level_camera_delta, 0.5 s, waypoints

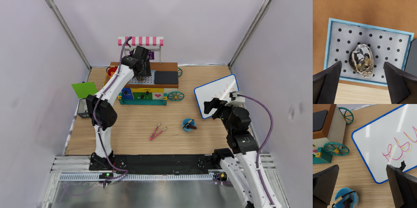R 283 639 372, -8 24 97, 96 27 1, 87. L -111 659 597, -7 75 66, 99 -2 13, 74. Camera 863, -2 86 51, 100 2 0

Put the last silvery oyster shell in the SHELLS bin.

R500500500500500500500 L498518502498498501470
